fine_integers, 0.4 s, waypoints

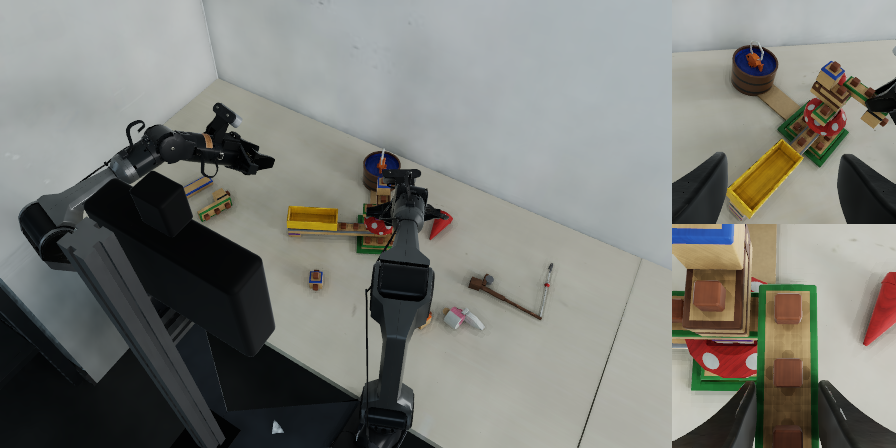R 414 -106 149, 42 23 -88, 49 -87 0, 31. L 276 177 325, 72 -39 -57, -35 -92 18, 57. Camera -346 -411 1176, 51 33 -79, 53 -85 -1
41406,-10560,14927,-28377,-7395,-7179,3072,27615,17709,32493,25060,-3333,12378,5685

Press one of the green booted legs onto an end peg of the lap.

41784,-10459,15064,-28300,-7276,-7474,0,27973,18141,34806,24756,-4406,13947,5760
